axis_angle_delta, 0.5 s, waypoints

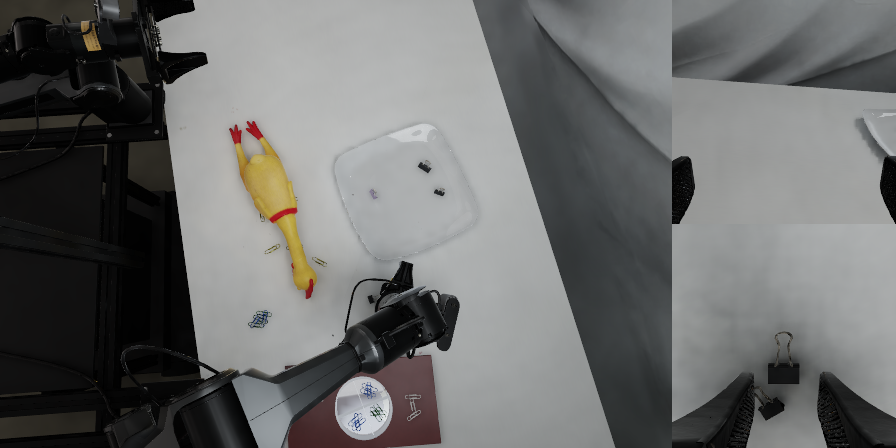R 407 -195 34, -4 2 -100, -48 -88 0, 34. L 182 309 196, 98 5 -18, 6 -100 5, 100. Camera 319 -160 757, 4 19 -98, 98 -21 0

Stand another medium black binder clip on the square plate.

right position: -0.3 0.4 -2.2; rotation: 0.95 0.08 0.31 0.2
left position: 0.0 0.0 0.0
